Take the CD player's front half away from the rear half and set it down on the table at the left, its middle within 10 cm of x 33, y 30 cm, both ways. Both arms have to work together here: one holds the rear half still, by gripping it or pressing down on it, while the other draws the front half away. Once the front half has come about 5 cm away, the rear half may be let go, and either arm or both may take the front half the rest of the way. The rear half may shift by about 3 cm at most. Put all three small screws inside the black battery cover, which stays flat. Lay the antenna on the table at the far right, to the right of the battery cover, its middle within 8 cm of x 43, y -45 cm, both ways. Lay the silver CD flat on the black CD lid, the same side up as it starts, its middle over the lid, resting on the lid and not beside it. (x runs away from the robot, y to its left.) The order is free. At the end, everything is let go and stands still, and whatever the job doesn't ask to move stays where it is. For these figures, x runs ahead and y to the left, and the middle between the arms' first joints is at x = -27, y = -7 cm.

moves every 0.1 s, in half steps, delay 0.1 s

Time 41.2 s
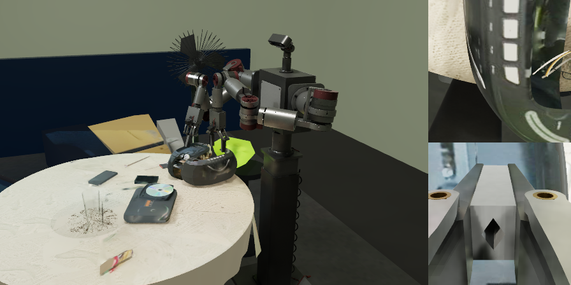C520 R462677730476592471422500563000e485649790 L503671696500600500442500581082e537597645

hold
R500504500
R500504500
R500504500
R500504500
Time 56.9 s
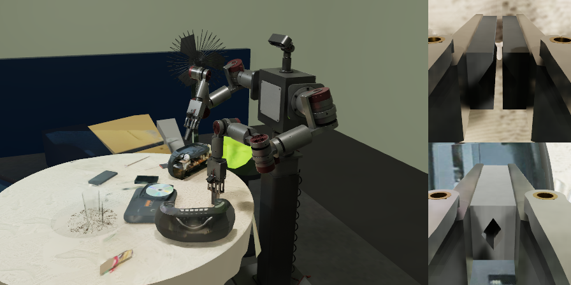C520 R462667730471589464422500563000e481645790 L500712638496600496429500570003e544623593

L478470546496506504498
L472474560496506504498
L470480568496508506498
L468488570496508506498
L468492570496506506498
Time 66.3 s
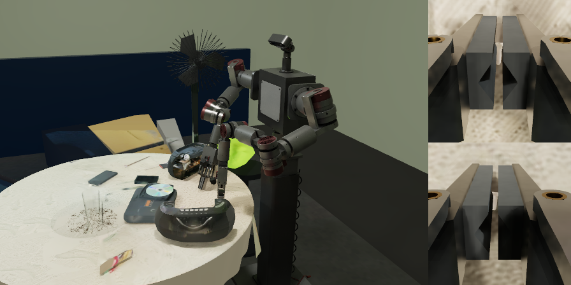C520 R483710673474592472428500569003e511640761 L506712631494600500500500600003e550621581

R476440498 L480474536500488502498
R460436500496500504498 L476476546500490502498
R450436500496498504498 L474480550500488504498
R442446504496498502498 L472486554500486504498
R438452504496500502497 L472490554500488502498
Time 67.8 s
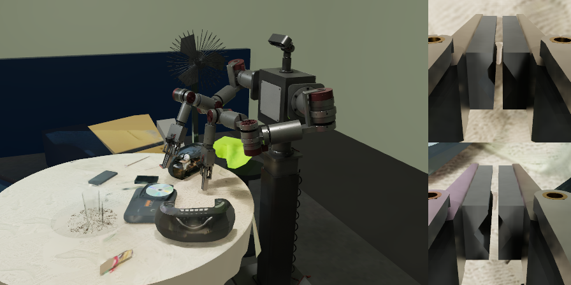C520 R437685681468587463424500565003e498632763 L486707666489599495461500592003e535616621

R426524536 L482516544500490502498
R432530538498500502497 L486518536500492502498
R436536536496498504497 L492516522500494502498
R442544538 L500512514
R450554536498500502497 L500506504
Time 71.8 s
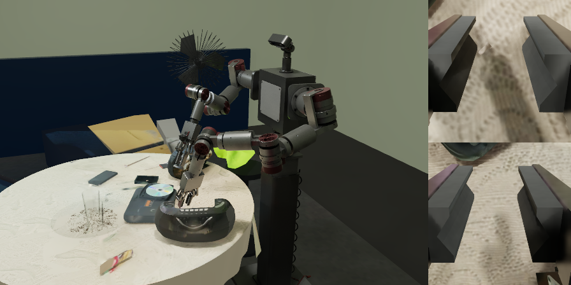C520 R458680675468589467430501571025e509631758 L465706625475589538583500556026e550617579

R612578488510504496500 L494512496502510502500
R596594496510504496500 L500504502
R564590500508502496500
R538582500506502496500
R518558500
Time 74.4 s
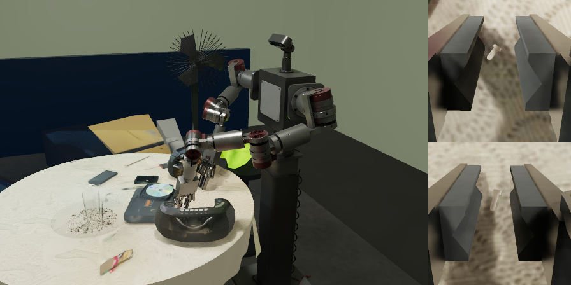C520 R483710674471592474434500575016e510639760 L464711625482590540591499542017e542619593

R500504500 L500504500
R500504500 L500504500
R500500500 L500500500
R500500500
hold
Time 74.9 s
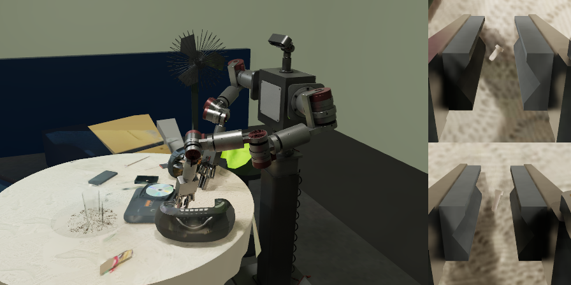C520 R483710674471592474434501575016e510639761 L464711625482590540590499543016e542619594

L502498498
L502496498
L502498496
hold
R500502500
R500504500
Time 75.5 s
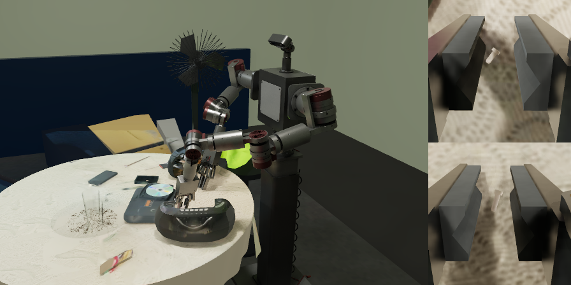C520 R483710674471592474434501575016e510639761 L464711626482590541591499542016e542619593

R500504500
R500504500
R500504500
R500500500
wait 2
R500498502
R502496502
hold
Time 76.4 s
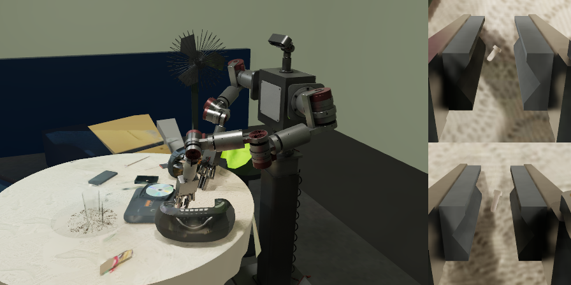C520 R483711674471592474434501575016e510640761 L464711625482590541591499542016e542619593

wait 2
R498500500 L500498500
R498498500 L500496498
R498496500 L500496498
R498500500 L500500496
R498502498 L498502496
hold
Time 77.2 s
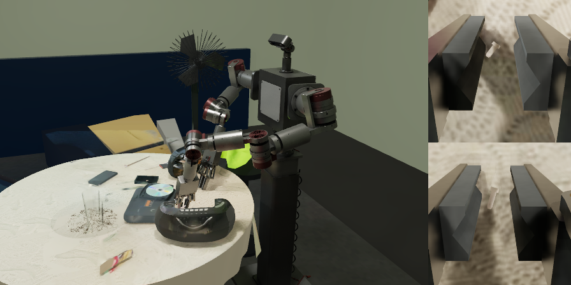C520 R483711675471592474434500575016e510640761 L465711625482590540591499542016e542619593

R500502500 L500502502
R500500500 L500500500
L500500500
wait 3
R500502500
R500504500
R500504500
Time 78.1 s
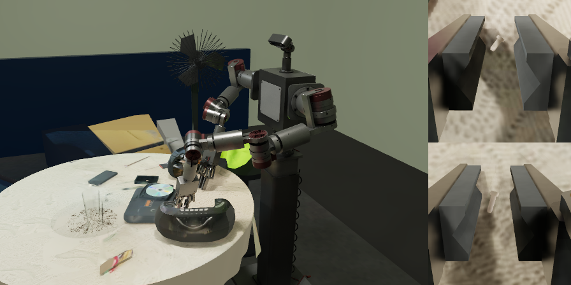C520 R483711674471592474434500575016e510640761 L464711624482590540591499542016e542619593

R500504500
R500506500
R500500500
R500500500
R502504504
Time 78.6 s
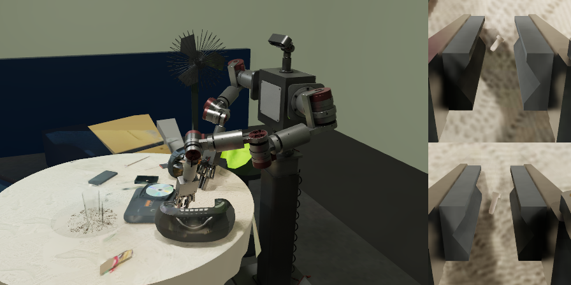C520 R483711674471592474433500575016e510640761 L464711624482590540591499542016e542619593

hold
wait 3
L500500500
L498500502
L498502504
L498502506
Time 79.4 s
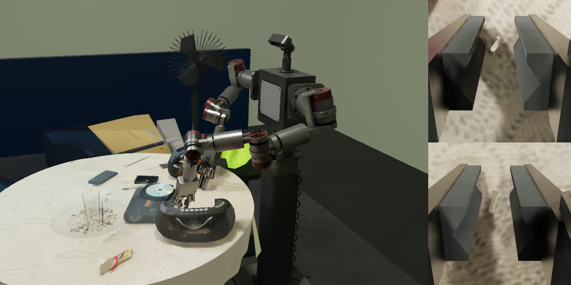C520 R483711674471592474434500575016e510640761 L464711624482590540591499542016e542619594

hold
hold
hold
hold
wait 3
R500500500500500500484 L500498498500500500484
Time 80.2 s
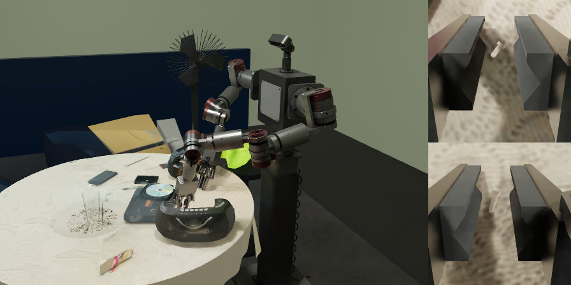C520 R483711674471592474434500575016e510640761 L464711625482590540591499542016e542619595

R500500500500500500484 L500500500500500500484
R502498500500500500493 L500500500500500500494
R498504504
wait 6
R500488500 L502494504500492500497
R498478500 L504486508500484498497
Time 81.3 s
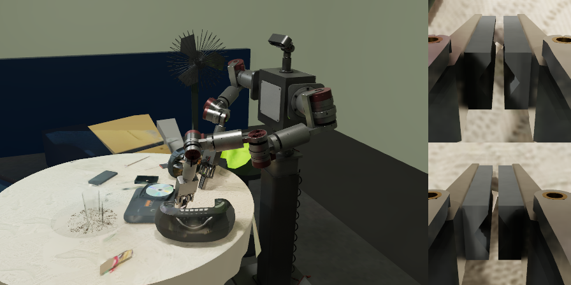C520 R483710675471592475434500575003e509640761 L464710626482590540590499543004e542619593

R488458498498498502497 L512482516498468496497
R478442496496496502497 L514478534498454496497
R462436498496496502497 L518482542496452498497
R454438500498496504497 L520486546496448496497
R446446500498498504497 L520488552496450498497
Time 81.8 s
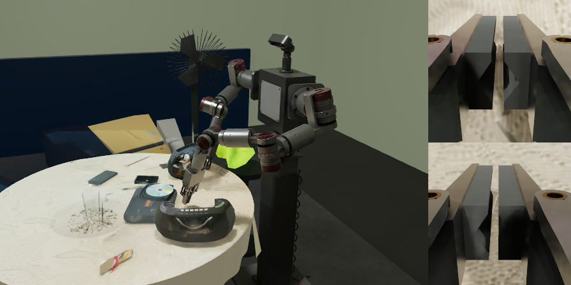C520 R479700675471591472432500573003e507637761 L467707634474591533569494572004e548616581

R444450500496498502497 L518490554496450498498
R438458504496498500497 L518492556496450496498
R434466506498498502497 L520494560496450496498
R430474510498498502497 L520498560496450496498
R432478510496498502497 L520500562496450496498e466516580
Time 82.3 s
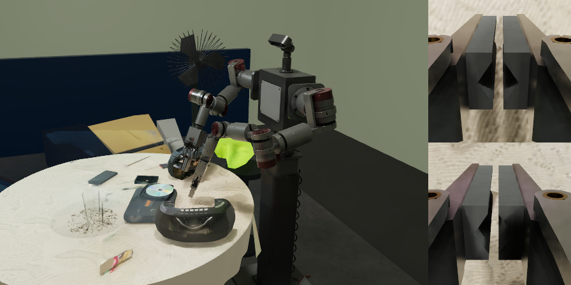C520 R461686676468590469429499571003e506633759 L473705648467593512517494598003e544615589

R430486512496498502497 L522500564498450494498e468516592
R424492518498496502497 L524504566498450494498
R426500522498498502497 L524506566498448494498
R428506524496498502497 L524508566498448494498
R428512528 L524512564498448494498
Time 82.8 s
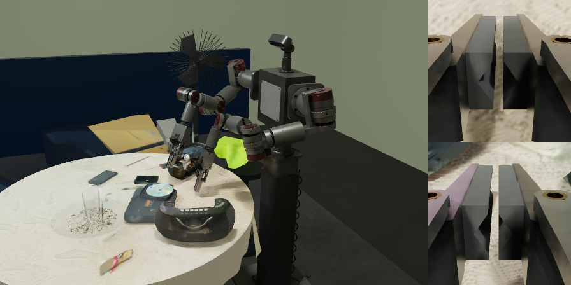C520 R444684679468588466427499568003e503631760 L478706660470595495471496595003e537617610

R428518530498498500497e454508532 L524514564498448494498
R432526532498498502497e458512534 L520516554498458496498
R430530536496498504497 L516516546500466496498
R438540534 L510514528500476496498
R444546534498498502498 L508512518500486498498
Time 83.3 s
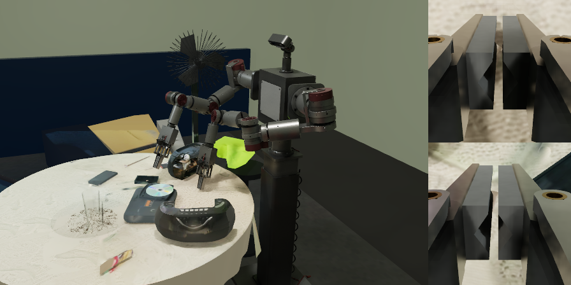C520 R427688686467587463424499566003e493634768 L482710673479596482432499573003e537617638

R452550532498496502498 L504506508
R458558530498496500498 L502502504
R472556522
R482548514498500502498 Le496486500
R492532506 Le496484500
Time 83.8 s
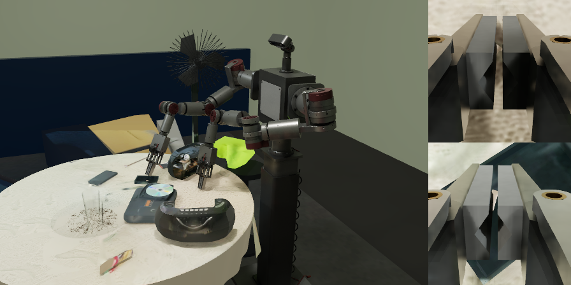C520 R415703694467586461422499563003e488638775 L483711675481596481428500569003e539617643

R498524504
R500512500
hold
hold
hold
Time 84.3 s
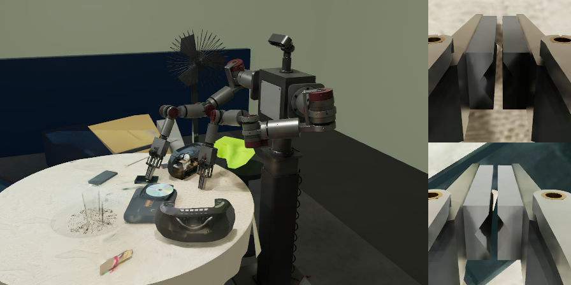C520 R414707694466585460422499563003e489640776 L483711675481596481428500569003e538616643

hold
hold
hold
R500498500500498500514
R500498500500498500513 L500498500
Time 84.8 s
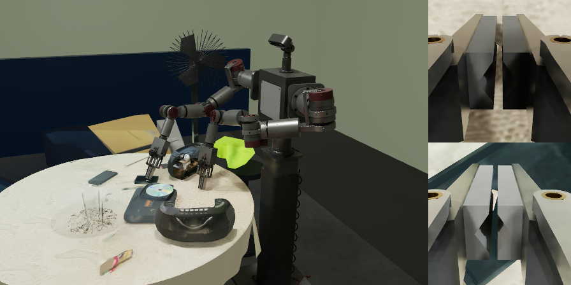C520 R414707694466585460422499563004e489640776 L483711675481596481428500569003e538616643

R500500502500500500510 L500498500500500500514
R500500500 L500498500500500500513
R504482494500502500512 L502500500500500500510
R508462490500504498512 L500500500
R536440460502506498508 L504472494e490472486
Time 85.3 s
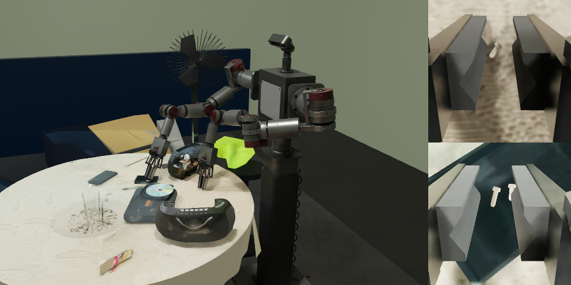C520 R415705694467586461423500564021e490639774 L484711676482596481428500569014e538615641

R562426434502508498500 L508446490e484456472
R592430416502506498500 L528414450
R608444416504508498500 L556400416
R628466426504508498500 L572430382
R646486436504508496500 L586470368
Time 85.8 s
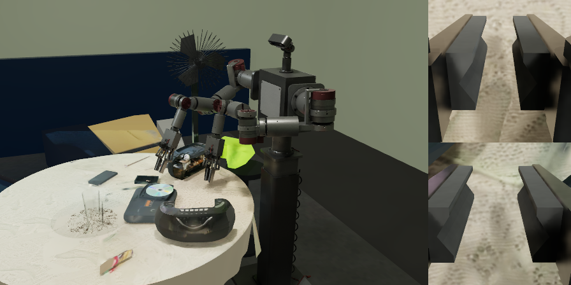C520 R430691680465587465429500570025e498630762 L492697667482596480428501569014e534606627

R650504458506508496500 L586488376
R644520482508508496500 L576488392
R632540504508508496500 L548482428e526514428
R624556516506508498500 L526478458e516508460
R594562520504506498500 L512488484
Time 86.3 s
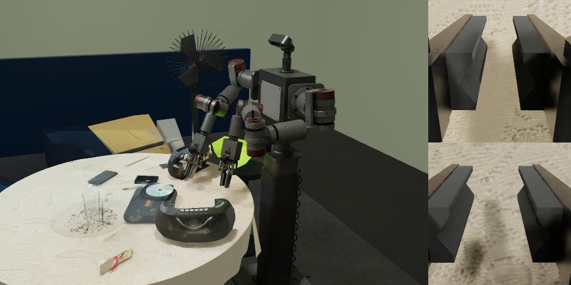C520 R467693672465589470437502578025e509634758 L511690639482596480428501569014e539607595

R568566520504502498500 L502496494
R536550512
R516536506502500500500
R506518502e494496498
R502504500
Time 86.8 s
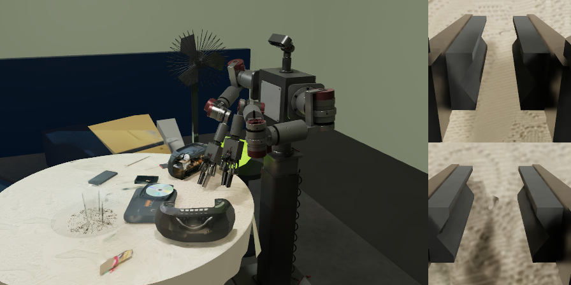C520 R484707675466590473440501580025e510641761 L512689638482596480428501569014e539607594

hold
hold
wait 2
R500502500500504500491
R500504500500506502491
R498504500500506502493
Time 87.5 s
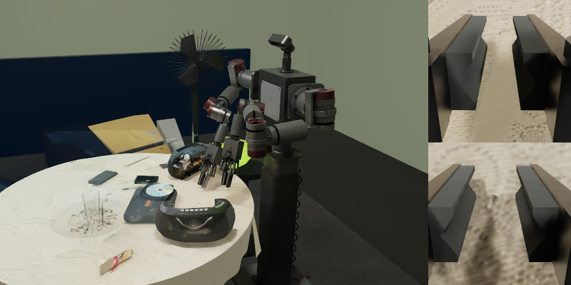C520 R483708675465590474442501581020e509640761 L512689638482596480428501569014e539607594

R498504500500508502500
R500504500500506502500
R500504500502506502500
R500504500502508502500
R500504500498506500500
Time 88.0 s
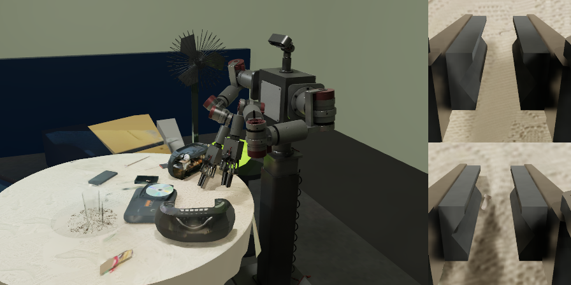C520 R483709676463589475446501584017e508639761 L512689638482596480428501569014e539607594

R500504500
hold
hold
hold
R500502500500506502500
R500504498500508502500
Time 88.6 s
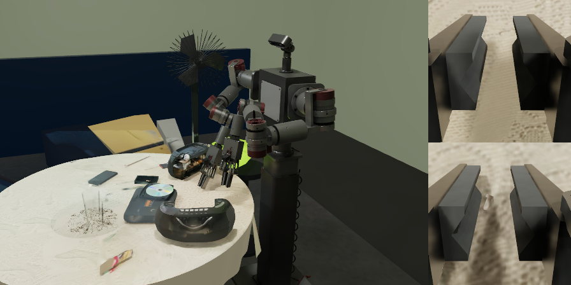C520 R483710676462589475448502586017e508640761 L512689638482596480428501569014e539607594

R500504500498506502500
hold
hold
hold
hold
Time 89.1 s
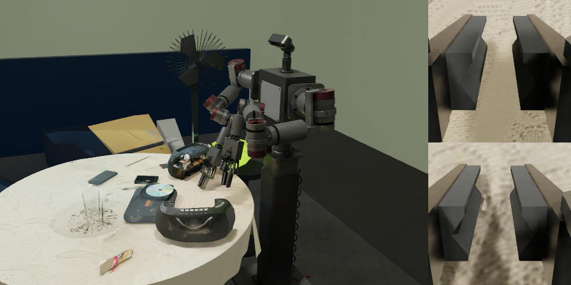C520 R482710676461588475451503587017e508640761 L512689638482596480428501569014e539607594

R500500500502498498500
R500500500504494498500
R502500498504492498500
R500500498504492498500
R500500498504492498500
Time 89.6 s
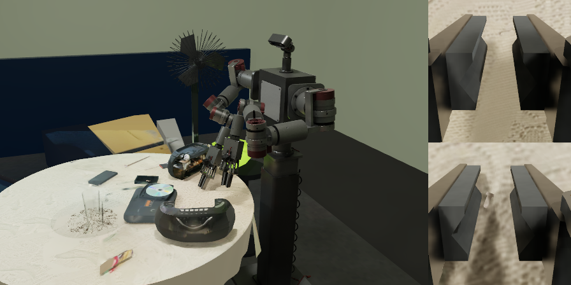C520 R483710676463589475447501584017e508640761 L512689638482596480428501569014e539607594

R500502498504492498500
hold
R500504500
R500504500
R500504500
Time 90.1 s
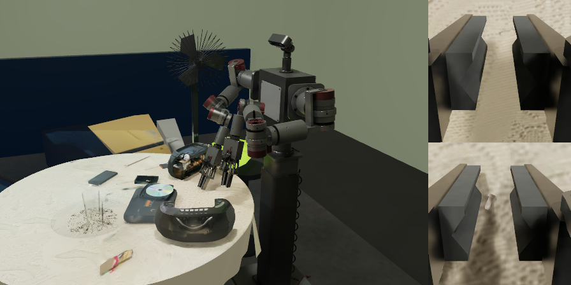C520 R483710675464590475443501582017e508639761 L512689638482596480428501569014e539607594

R500506500
R500506500
R500504500
R500500500
hold
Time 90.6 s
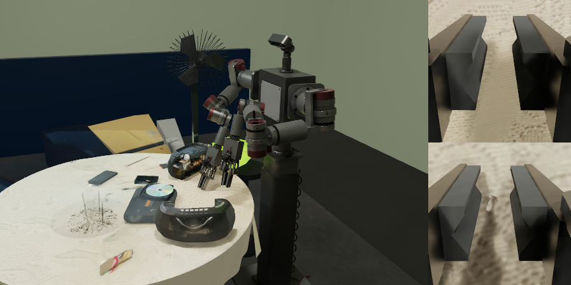C520 R483711675464590475443501582017e508639761 L512689638482596480428501569014e539607594

R500498500
hold
R500502502500500500483
R500502502500500500483
R500502500500500500493
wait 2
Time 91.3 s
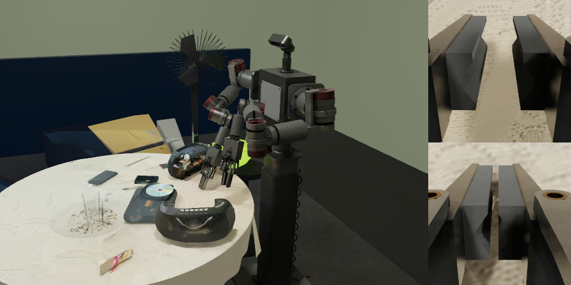C520 R483710675464590474444501583003e508639761 L512689638482596480428501569014e539607594

hold
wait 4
R500490500
R498478500500498500497
R482460494498494502497
R468446490498494502497
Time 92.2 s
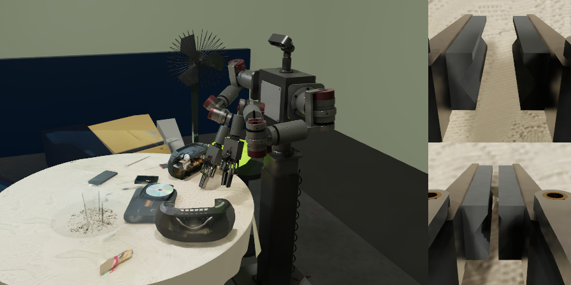C520 R483708675464590474442501582003e508639761 L512689638482596480428501569014e539607594

R450446490498496502497
R444450486498496502497
R438456488496496502497
R436464490496496502497
R428470492498494504498
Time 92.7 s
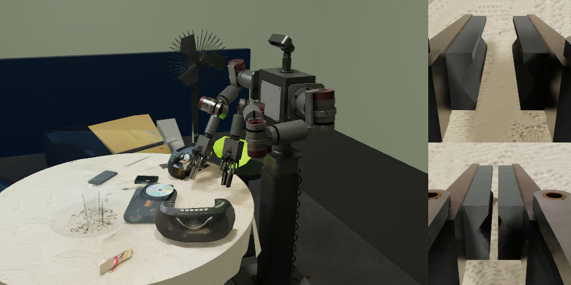C520 R471696672464588471438501578003e509636759 L512689638482596480428501569014e539607594

R500500500500500500500
R500500500500500500500
R488496498
R484494500
hold
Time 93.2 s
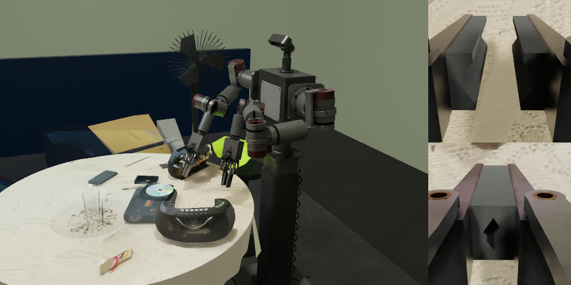C520 R463692671463588469436500577000e509634758 L512689638482596480428501569014e539607594

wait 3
R500500500500500500528
R500500500500500500528
R500500500500500500522
R500500500500500500505
hold
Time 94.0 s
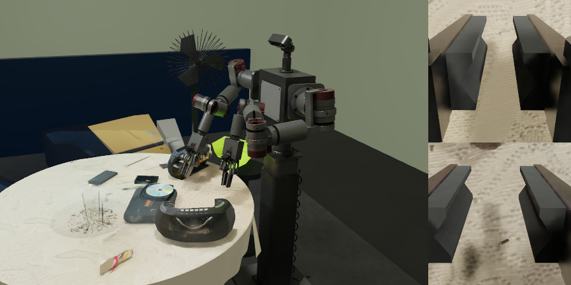C520 R462692671463588469436500577027e509634758 L512689638482596480428501569014e539607594

hold
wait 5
R498472504500492500500 L492518508500512500512
R494442508500484500500 L484536516500524500512
R468420534500476500500 L448548550500548498508
R448410562500468498500 L414550580500570498500
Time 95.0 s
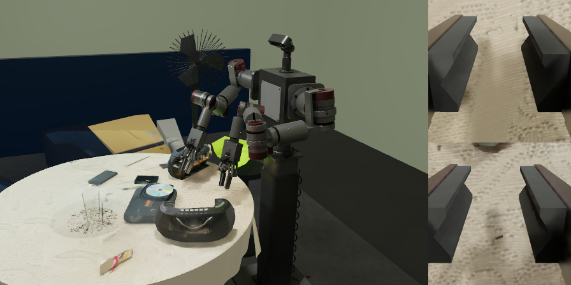C520 R463687672465588467431499572027e508634759 L510691640480596482435500576025e540609594

R426442584498470498500 L396530602502578500500
R416476594498472500500 L390512608502580500500
R440484570500482498500 L388508610502580500500
R466474538500490498500 L390512610502578500500e484504596
R486480514 L412528592502564500500e492520594
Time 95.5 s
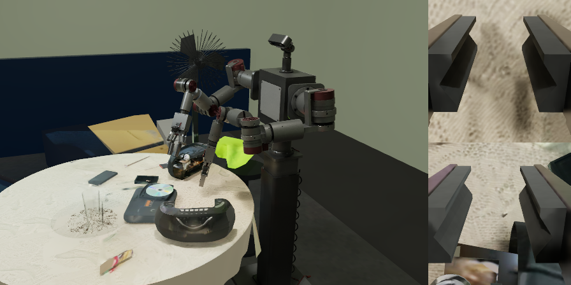C520 R447673691476588459413500550027e492637770 L480700666474597502511501599025e535609609

R494492504 L438544576502552498500
L468544546502534498500
L488536526502518498500
L498520510500510498500
L502506504
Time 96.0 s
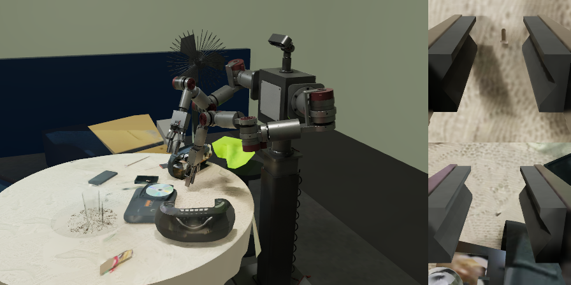C520 R446671692476588459412499548027e490635770 L468707679477597512546500589025e535614626

hold
hold
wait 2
L500502500500500500491
L500504500500498500491
L500506500500498500493
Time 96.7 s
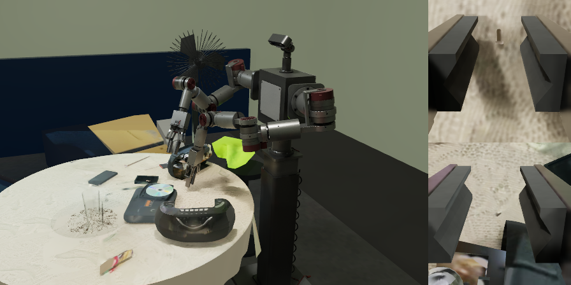C520 R446671692477588459412499548027e490635770 L468708680478597512546499589020e535614627

L500506500
L500506502
L500506502
hold
L500504500
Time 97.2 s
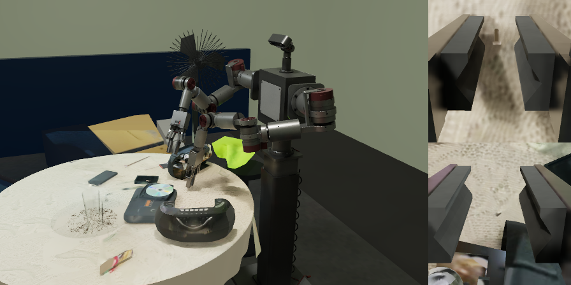C520 R446671692477588459412499548027e490635770 L468710680478597512546499589017e535615627

L498504500500498502500
L500504500
L500506500
L500506498
L500504500
